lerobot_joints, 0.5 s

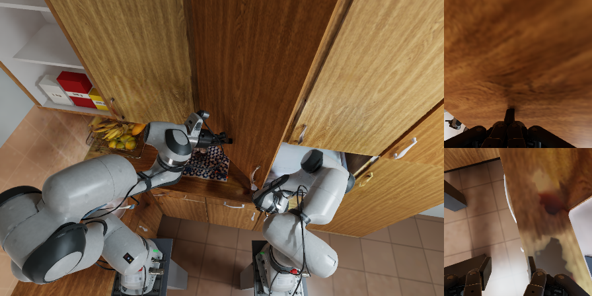R joints -34 79 15 -127 -7 201 -92, 357 -296 64, 9 30 -95, 92 -39 -4, 51. L joints -38 -24 -1 -148 -85 153 33, 395 -76 736, 28 -80 -53, -18 -59 79, 0. Camera -150 -37 1557, 53 -1 -85, 2 -100 2
{"right_j1.pos": -34.5, "right_j2.pos": 79.4, "right_j3.pos": 15.0, "right_j4.pos": -126.5, "right_j5.pos": -6.7, "right_j6.pos": 200.9, "right_j7.pos": -92.3, "right_grip.pos": 57, "left_j1.pos": -38.1, "left_j2.pos": -24.0, "left_j3.pos": -1.5, "left_j4.pos": -147.7, "left_j5.pos": -85.2, "left_j6.pos": 153.3, "left_j7.pos": 33.1, "left_grip.pos": 0}

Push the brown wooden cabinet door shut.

{"right_j1.pos": -34.4, "right_j2.pos": 79.3, "right_j3.pos": 15.0, "right_j4.pos": -126.5, "right_j5.pos": -6.6, "right_j6.pos": 200.9, "right_j7.pos": -92.4, "right_grip.pos": 56, "left_j1.pos": -39.6, "left_j2.pos": -14.7, "left_j3.pos": -5.1, "left_j4.pos": -138.9, "left_j5.pos": -93.2, "left_j6.pos": 162.7, "left_j7.pos": 36.4, "left_grip.pos": 0}
